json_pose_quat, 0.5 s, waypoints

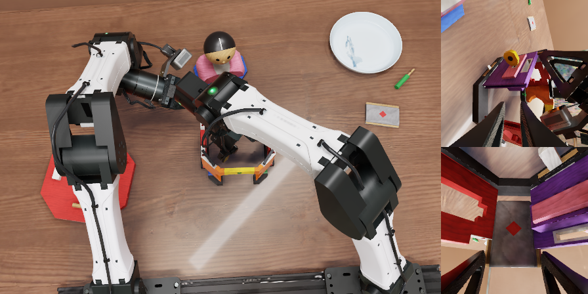R 366 -39 113, 44 -47 -77, 72 69 0, 57. L 400 93 98, -18 -89 -42, -42 -32 85, 17. Camera 30 52 850, 33 0 -94, -6 -100 -2
{"right": {"position": [0.366, -0.039, 0.113], "rotation": [0.314, 0.368, 0.864, -0.136], "gripper": 0.057}, "left": {"position": [0.400, 0.093, 0.098], "rotation": [0.535, 0.811, -0.232, 0.044], "gripper": 0.017}}

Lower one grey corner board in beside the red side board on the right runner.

{"right": {"rotation": [0.311, 0.374, 0.863, -0.135], "gripper": 0.056}, "left": {"position": [0.400, 0.093, 0.097], "rotation": [0.535, 0.810, -0.234, 0.045]}}
